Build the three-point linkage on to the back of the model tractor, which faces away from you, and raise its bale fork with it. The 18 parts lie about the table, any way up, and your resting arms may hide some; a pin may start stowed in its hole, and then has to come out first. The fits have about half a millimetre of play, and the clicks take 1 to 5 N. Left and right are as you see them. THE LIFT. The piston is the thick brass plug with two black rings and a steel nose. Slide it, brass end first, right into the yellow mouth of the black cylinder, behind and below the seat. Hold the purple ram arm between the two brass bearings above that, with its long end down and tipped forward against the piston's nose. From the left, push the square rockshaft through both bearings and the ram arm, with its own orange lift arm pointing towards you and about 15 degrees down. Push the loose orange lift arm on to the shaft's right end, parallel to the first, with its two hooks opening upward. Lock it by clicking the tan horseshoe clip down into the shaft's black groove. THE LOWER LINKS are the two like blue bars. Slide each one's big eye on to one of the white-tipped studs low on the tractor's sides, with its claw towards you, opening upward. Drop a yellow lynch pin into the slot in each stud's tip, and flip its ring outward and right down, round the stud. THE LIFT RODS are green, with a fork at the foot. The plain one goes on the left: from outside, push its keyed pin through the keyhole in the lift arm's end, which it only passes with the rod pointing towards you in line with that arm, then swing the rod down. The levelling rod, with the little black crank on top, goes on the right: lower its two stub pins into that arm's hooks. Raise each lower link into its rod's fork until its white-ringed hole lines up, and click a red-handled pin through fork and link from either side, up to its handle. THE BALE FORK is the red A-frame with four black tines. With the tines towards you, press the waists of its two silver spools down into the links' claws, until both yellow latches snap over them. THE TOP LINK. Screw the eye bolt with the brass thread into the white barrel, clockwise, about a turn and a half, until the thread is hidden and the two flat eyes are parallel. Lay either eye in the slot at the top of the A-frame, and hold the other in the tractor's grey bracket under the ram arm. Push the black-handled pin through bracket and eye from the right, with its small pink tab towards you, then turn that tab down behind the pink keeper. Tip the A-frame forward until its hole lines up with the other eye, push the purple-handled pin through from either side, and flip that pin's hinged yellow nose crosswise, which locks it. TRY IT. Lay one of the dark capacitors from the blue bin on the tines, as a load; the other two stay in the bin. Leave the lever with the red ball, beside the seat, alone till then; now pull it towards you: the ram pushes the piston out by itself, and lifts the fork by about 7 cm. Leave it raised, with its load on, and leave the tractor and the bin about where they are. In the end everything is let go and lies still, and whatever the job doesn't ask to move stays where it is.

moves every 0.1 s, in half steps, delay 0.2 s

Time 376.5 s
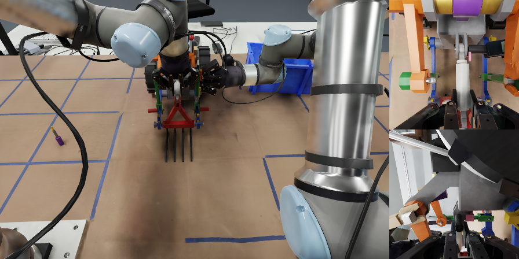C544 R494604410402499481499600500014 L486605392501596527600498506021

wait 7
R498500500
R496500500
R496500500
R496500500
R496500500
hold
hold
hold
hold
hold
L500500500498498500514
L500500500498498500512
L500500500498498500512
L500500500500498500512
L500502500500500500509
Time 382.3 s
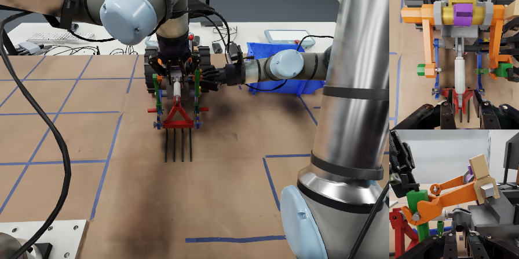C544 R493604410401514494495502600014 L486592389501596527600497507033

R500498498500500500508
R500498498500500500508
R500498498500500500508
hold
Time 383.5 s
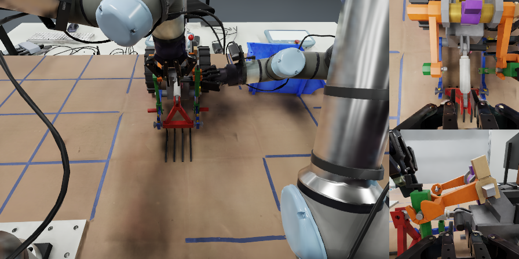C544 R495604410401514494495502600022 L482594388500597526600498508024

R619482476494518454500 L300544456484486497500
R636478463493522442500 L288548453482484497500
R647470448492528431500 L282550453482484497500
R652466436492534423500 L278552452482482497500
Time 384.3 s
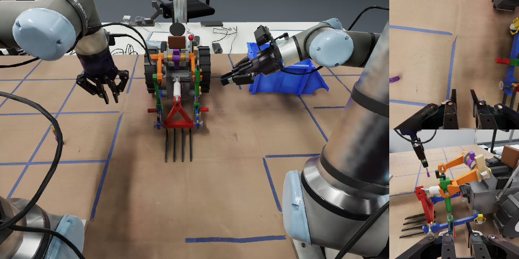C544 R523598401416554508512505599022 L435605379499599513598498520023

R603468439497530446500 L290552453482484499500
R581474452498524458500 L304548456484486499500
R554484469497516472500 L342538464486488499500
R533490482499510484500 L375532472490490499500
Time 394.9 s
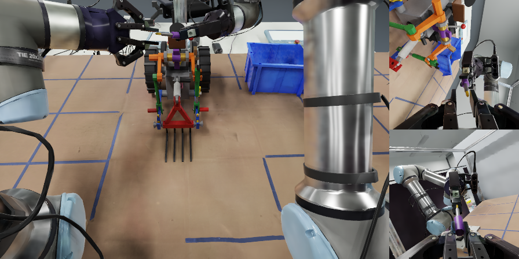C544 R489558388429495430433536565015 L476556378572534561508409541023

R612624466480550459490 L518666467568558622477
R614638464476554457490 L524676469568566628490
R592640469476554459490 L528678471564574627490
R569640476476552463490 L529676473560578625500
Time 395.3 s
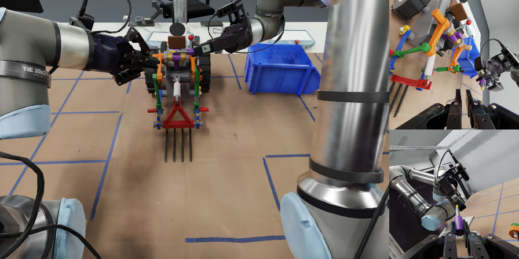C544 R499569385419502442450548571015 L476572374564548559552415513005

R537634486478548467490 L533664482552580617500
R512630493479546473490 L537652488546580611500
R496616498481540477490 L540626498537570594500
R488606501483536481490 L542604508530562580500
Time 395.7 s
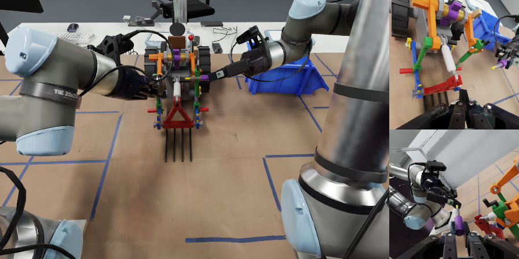C544 R508586382409511460475562574015 L479593370552565555585454473000

R488584501487528485490 L536576510523548561500
R490566501491522489490 L529554512516536545500
R494542502494514494490 L520534509511524529500
R496524500496510496490 L514520507505514516500
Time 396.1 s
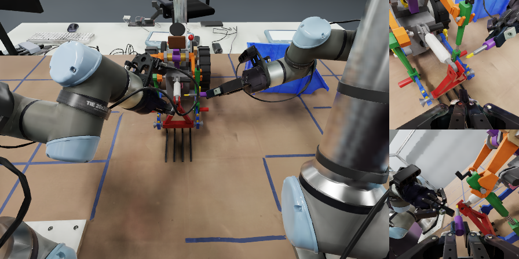C544 R508599382405517473492569572015 L484606371542574552584490446000

R498512500498506498490 L508510504504508508500
R498506500 L504504502502504504500
hold
hold
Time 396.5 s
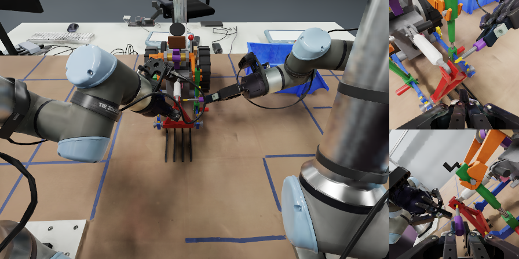C544 R507603382404519477497570571015 L486610371539576551580499440000

hold
hold
hold
hold
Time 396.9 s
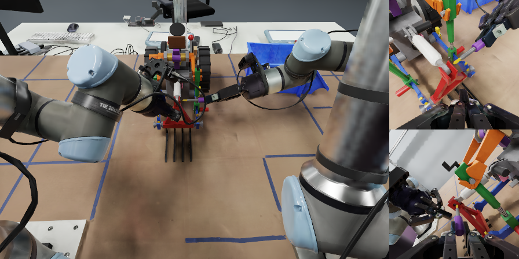C544 R507604382404519478497570571015 L486610372539577551579500439000

hold
L500500508
L501500514
L501500522
L501502526
L501502526
L499502524
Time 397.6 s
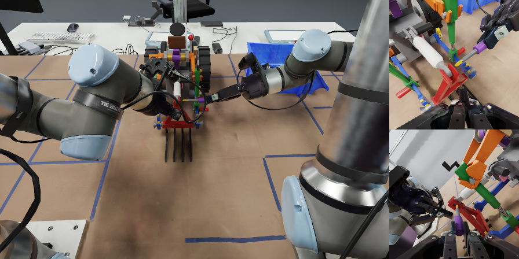C544 R507604382404519478497570571015 L486610373539576551580500439000

L499500520
L499500516
L499500512
L500500508
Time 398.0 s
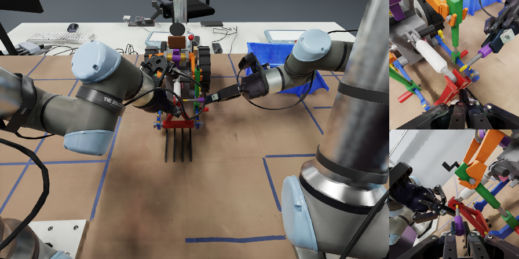C544 R507603382404519478497570571015 L486610376539576551580500439000

L500500504
hold
hold
hold
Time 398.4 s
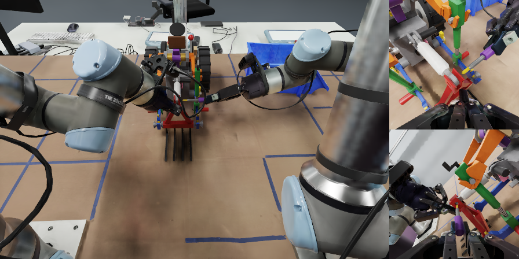C544 R507603382404519478497570571015 L486610377539576551580500439000

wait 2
R498500502
R496500502
R494500502
R492500502
R492500500
R492500500
R492500500
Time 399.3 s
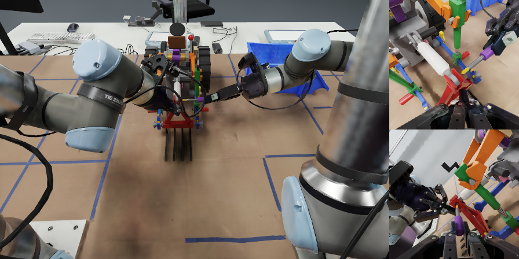C544 R506603382404519478497570571015 L486610377539577551580500439000

R492500500
R492500500
R490500499
R490500497
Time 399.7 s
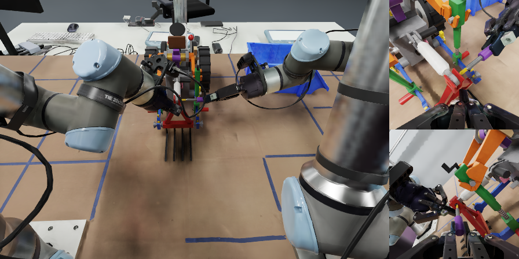C544 R506603382404519478497570571015 L486610377539577551580500439000

R490500497
R490502497
R490502497
R492502498
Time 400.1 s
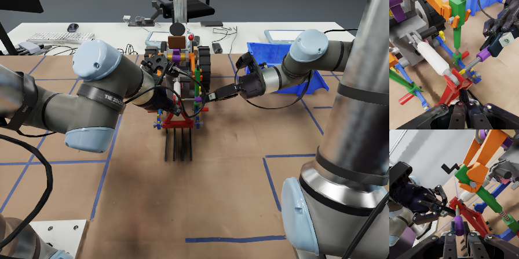C544 R505603382404519478497570571015 L486610377539577551580500439000

R492500498
R492500498
R492500500
R494500500
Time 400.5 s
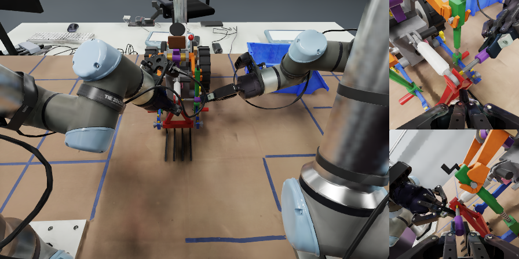C544 R504603382404519478497570571015 L486610377539577551580500439000

R494502500
R492502500
R492502498
R490502497
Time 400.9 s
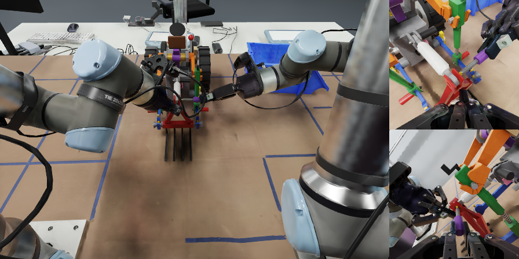C544 R503603382404519478497570571015 L486610377539577551580500439000

R490500497
R490500497
R492500498
R492500498
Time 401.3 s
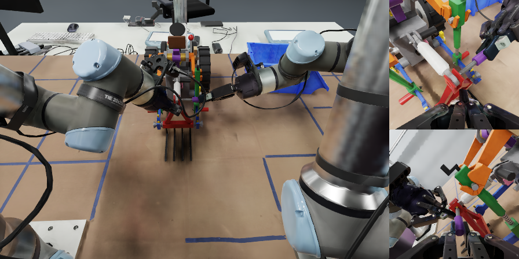C544 R502603382404519478497570571015 L486610377539577551580500439000

R492502498
R490502497
R490502499
R490502499
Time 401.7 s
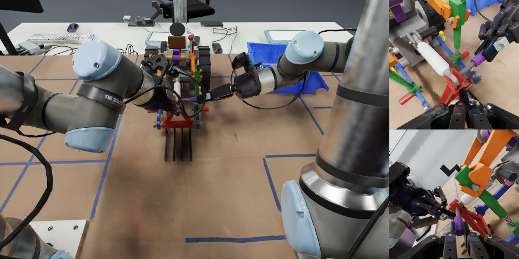C544 R501603382404519478497570571015 L486610377539577551580500439000

R492502500
R492500498
R492500498
R494500498
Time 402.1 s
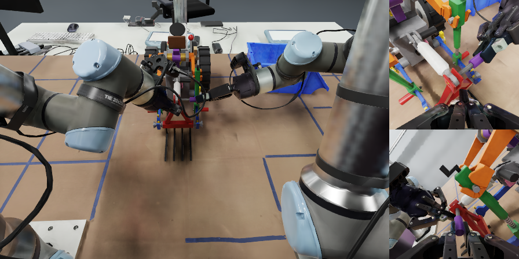C544 R500603382404519478497570571015 L486610377539577551580500439000

R496500498
hold
hold
hold
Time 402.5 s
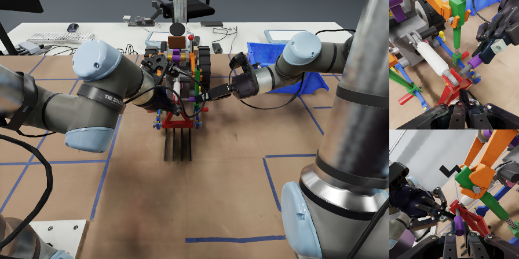C544 R499603382404519478497570571015 L486610377539577551580500439000

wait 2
R496500500
R492500500
R488500499
R484500499
R482500501
R482500501
R482502501
R480502499
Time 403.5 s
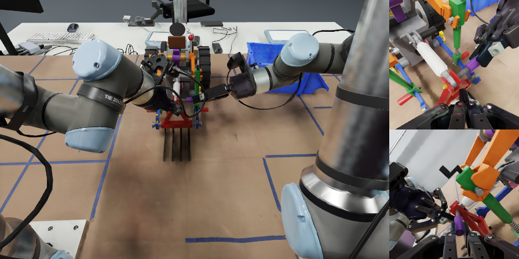C544 R497603382404519478497570571015 L486610377539577551580500439000

R480502499
R480502499
R484502499
R486500499
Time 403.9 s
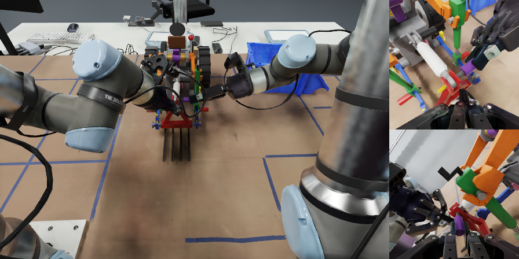C544 R495603382404519478497570571015 L486610377539577551580500439000

R488500499
R490500499
R494502502
R496502502
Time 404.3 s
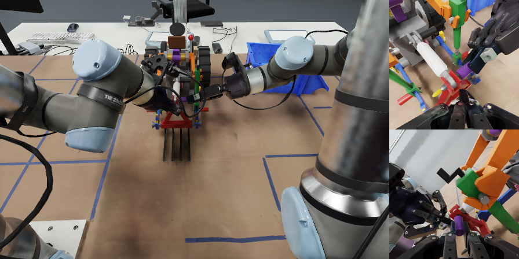C544 R493603381404519478497570571015 L486610377539577551580500439000

hold
hold
hold
hold
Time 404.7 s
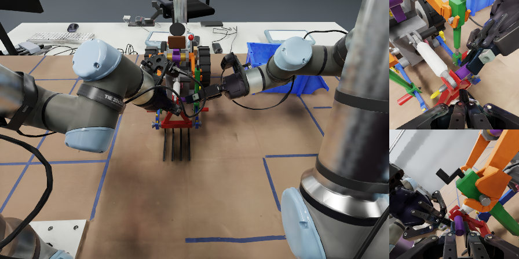C544 R493603382404519478497570571015 L486610377539577551580500439000

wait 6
L496494496
L492486492
L485472485496498500500
L477458483490494497500
L466444496472480493500
L457432510453466488500
L457440528437452483500
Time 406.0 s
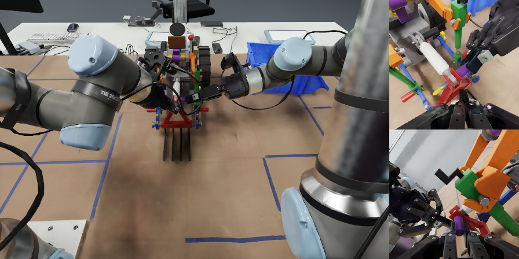C544 R493603382404519478497570571015 L485607376539577550580499440000

L456452540423444480500
L460474546417438478500
L463494550413434477500
L470506546421440482500
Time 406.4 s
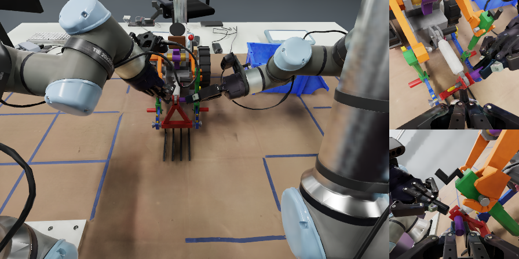C544 R493603382404519478497570571015 L479600379536587534589478461000

L474512541431448486500
L482510529450464491500
L489508517468476494500
L495504510482486497500
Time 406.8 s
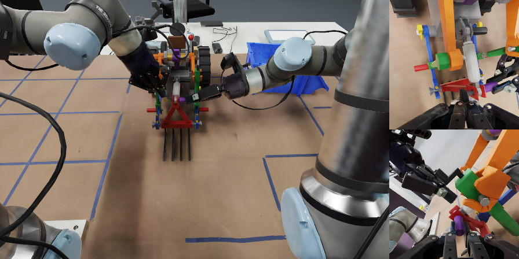C544 R493603382404519478497570571015 L476601384537592516593465489000

L498502506492494498500
hold
hold
hold
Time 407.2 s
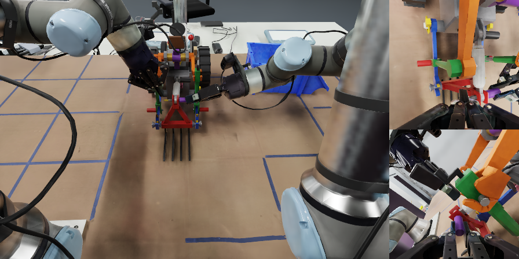C544 R493603382404519478497570571015 L475601386537592510593463500000

L500502500
L500504498
L500506496
L502506496
L502508494
L502506494
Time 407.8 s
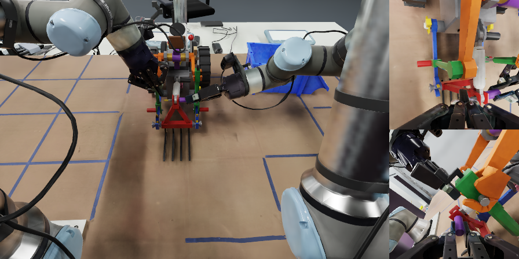C544 R493603382404519478497570571015 L475601386538592510593462501000

L502508494
L502508494
L502508494
L502508494
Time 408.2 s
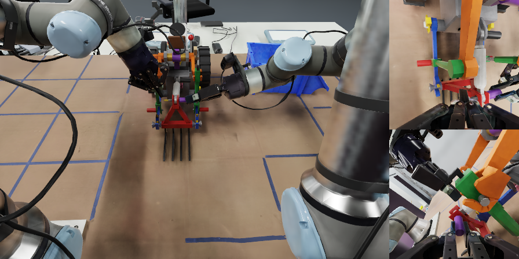C544 R493603382404519478497570571015 L475602386538592510593462501000

L502508494
L502508494
L502508494
L502508494
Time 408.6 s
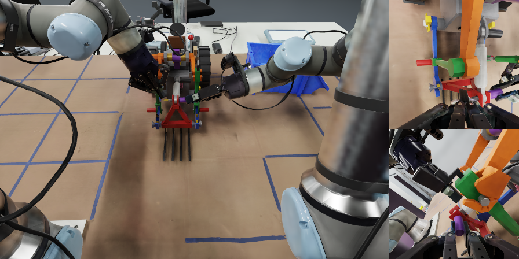C544 R493603382404519478497570571015 L475603385538592510593462501000

L500508494
L500508492
L500508492
L502508492
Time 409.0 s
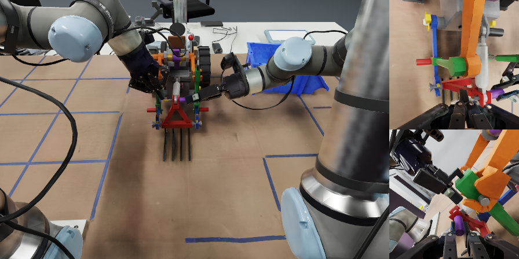C544 R493603382404519478497570571015 L475604385538592510593462501000

L502508494
L502508494
L502508494
L502508494
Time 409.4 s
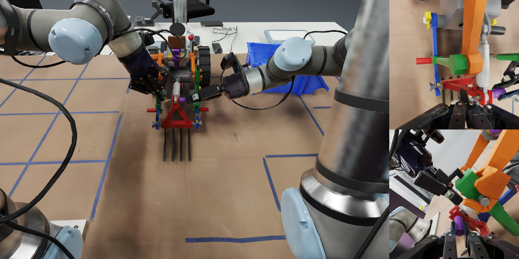C544 R493603382404519478497570571015 L475605384538592510593462501000

L502508494
L502508494
L502508494
L502508494
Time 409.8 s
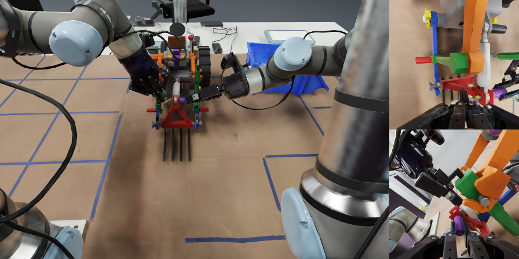C544 R493603382404519478497570571015 L475605384538592510593462501000

L502508494
L504508494
L504508494
L504506494
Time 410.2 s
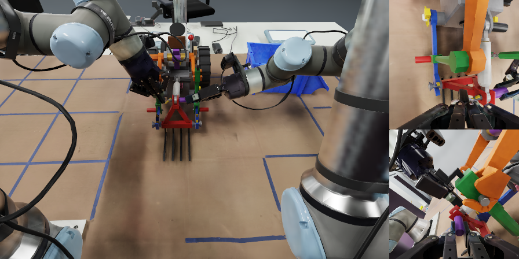C544 R493603382404519478497570571015 L476606384538592510593462501000

L506506494
L506506494
L506506496
L506504496
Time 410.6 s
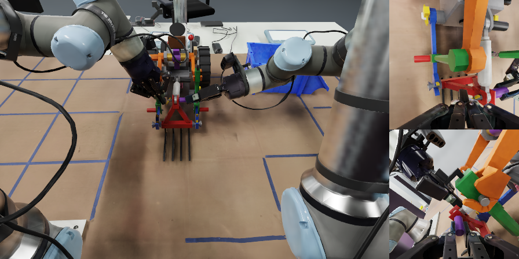C544 R493603382404519478497570571015 L476607383538592510593462501000

L506502496
L504502496
L504502498
hold
